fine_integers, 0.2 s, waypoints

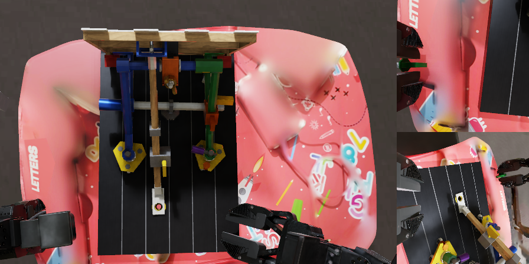R 236 -113 74, 20 72 -67, 97 -26 0, 22. L 245 239 21, 2 -12 -99, -99 -12 0, 19. Camera 301 7 858, 14 -8 -99, -1 -100 8
23599,-11332,7415,-19763,-15136,-8861,2195,24500,23945,2086,22853,-20315,1470,1938

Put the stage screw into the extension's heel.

23623,-11306,7484,-19829,-15033,-8858,2217,24505,23963,2067,22896,-20335,1515,0
